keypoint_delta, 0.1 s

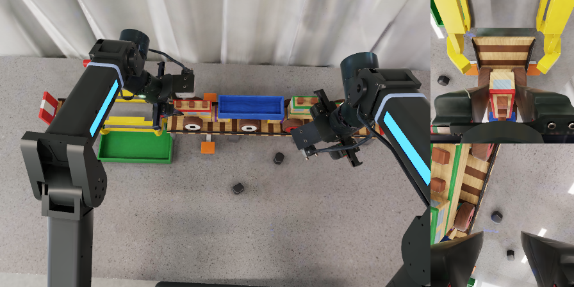R 232 671 245, -13 99 2, 34 7 -94, 46. L -96 716 346, 52 85 -2, 3 0 100, 31. Camera 845, -1 94 33, 100 1 0

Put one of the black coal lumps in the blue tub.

R476517494507500510533504512 L500500500499500469501500531
